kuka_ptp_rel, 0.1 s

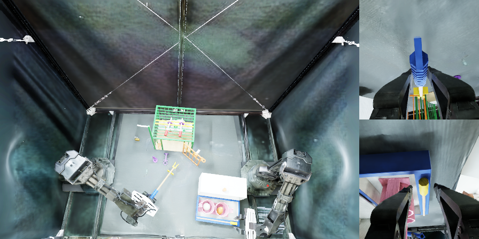R joints 73 -4 45 -33 49 -75, -239 -303 58, 6 40 -91, -99 14 0, 30. L joints -34 6 27 24 59 77, -118 136 76, 30 -20 -93, 56 83 1, 20. Camera -216 10 1234, 44 -1 -90, 1 -100 2

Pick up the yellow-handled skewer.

R: GRIP(30.1)
L: PTP_REL {A1 0.14, A2 -0.69, A3 0.08, A4 -0.21, A5 0.03, A6 1.31}
L: GRIP(0.0)
